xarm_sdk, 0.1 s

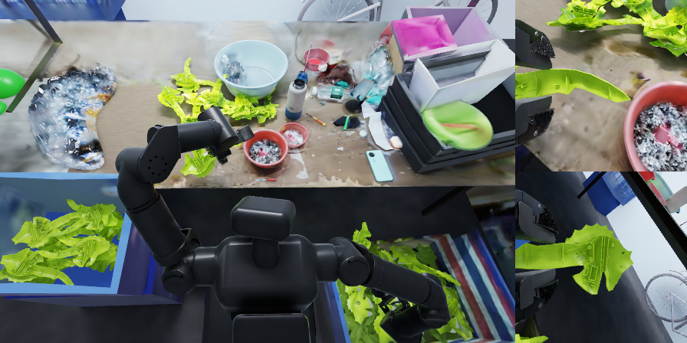R 95 -462 -180, 90 30 -32, 11 -86 -50, 36. L 483 172 131, 45 19 -87, -73 -48 -48, 36. Camera -143 39 1073, 49 -3 -87, -3 -100 2
right.set_servo_cartesian([94.7, -462.5, -180.2, -122.5, -53.4, -44.5])
right.set_gripper_position(367)
left.set_servo_cartesian([483.3, 172.5, 130.9, -151.3, -4.6, -59.2])
left.set_gripper_position(373)

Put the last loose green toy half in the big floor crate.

right.set_servo_cartesian([74.6, -478.2, -197.9, -128.9, -50.4, -45.3])
right.set_gripper_position(97)
left.set_servo_cartesian([483.4, 173.0, 131.0, -151.3, -4.5, -59.2])
left.set_gripper_position(97)
